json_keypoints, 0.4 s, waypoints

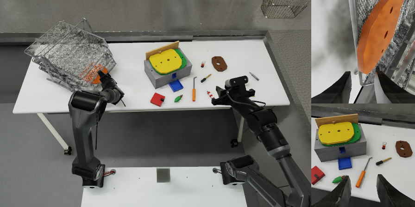R 261 -228 285, 85 20 -48, 23 -97 1, 32. L 476 283 73, 81 36 -46, 27 47 84, 31. Camera -141 47 895, 49 -2 -87, -3 -100 1
{"right": {"points": [158.4, -252.3, 343.0, 254.5, -203.1, 284.6, 266.7, -253.5, 285.2]}, "left": {"points": [379.0, 239.5, 127.9, 483.1, 295.0, 94.1, 469.2, 271.0, 50.9]}}

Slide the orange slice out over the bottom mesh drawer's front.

{"right": {"points": [158.4, -252.4, 343.1, 254.5, -202.9, 284.7, 266.8, -254.0, 285.3]}, "left": {"points": [390.5, 248.0, 115.0, 495.6, 302.5, 82.4, 481.0, 279.0, 37.9]}}
